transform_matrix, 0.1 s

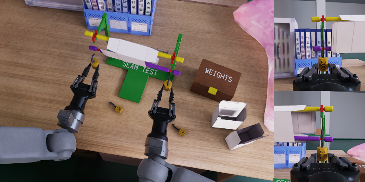R 526 -18 186, 100 1 2, 1 -100 2, 27. L 556 252 184, 99 -11 3, -11 -99 -1, 27. Camera 92 -6 1163, 38 8 -92, 21 -98 0
right matrix: -0.020 0.007 1.000 0.526 0.020 -1.000 0.008 -0.018 1.000 0.020 0.020 0.186; gripper: 0.027
left matrix: -0.030 -0.105 0.994 0.556 -0.006 -0.994 -0.106 0.252 1.000 -0.009 0.029 0.184; gripper: 0.027

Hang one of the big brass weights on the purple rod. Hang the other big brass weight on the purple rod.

right matrix: -0.030 -0.003 1.000 0.531 0.007 -1.000 -0.002 -0.019 1.000 0.007 0.030 0.187; gripper: 0.000
left matrix: -0.048 -0.096 0.994 0.557 -0.001 -0.995 -0.096 0.249 0.999 -0.006 0.048 0.187; gripper: 0.000
